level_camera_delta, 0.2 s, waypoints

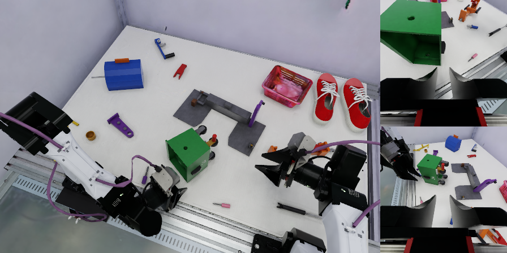R 202 636 287, -81 19 56, 57 -1 82, 38. L -23 746 257, 74 27 62, 66 -5 -75, 32. Camera 800, 1 85 53, 100 -1 0

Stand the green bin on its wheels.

R500500500500500500499 L497503507505500503500
